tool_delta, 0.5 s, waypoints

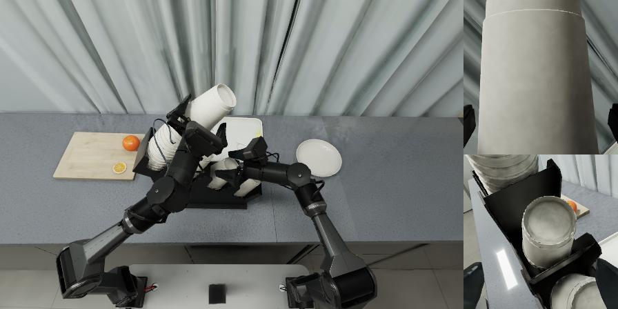R -1 608 378, -89 29 35, 43 27 86, 85. L -53 437 414, 26 -9 96, 72 69 -13, 104. Camera 883, 2 83 56, 100 -3 0

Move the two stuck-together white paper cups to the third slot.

R499502501500500501501 L501498498500501499502
